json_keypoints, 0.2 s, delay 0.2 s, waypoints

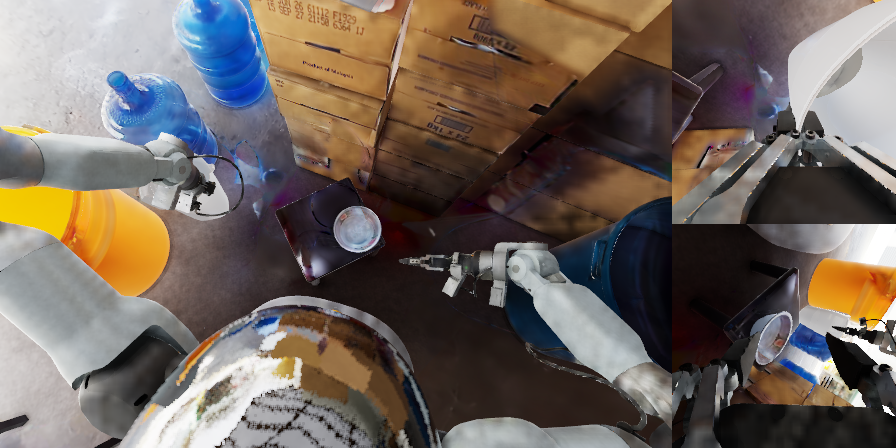R 328 -148 344, -8 84 -53, -29 49 82, 67. L 383 457 311, 17 8 -98, 9 99 9, 4. Camera 132 -2 1228, 27 7 -96, 27 -96 0
{"right": {"points": [338.1, -249.5, 407.4, 340.7, -169.7, 307.8, 315.9, -127.0, 379.2]}, "left": {"points": [362.6, 447.4, 428.9, 383.7, 468.7, 312.1, 381.5, 444.8, 309.9]}}

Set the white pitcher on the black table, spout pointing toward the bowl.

{"right": {"points": [337.6, -249.6, 407.2, 340.5, -170.1, 307.2, 315.3, -126.8, 379.6]}, "left": {"points": [355.2, 395.3, 475.8, 378.1, 411.8, 358.8, 374.6, 392.1, 357.0]}}
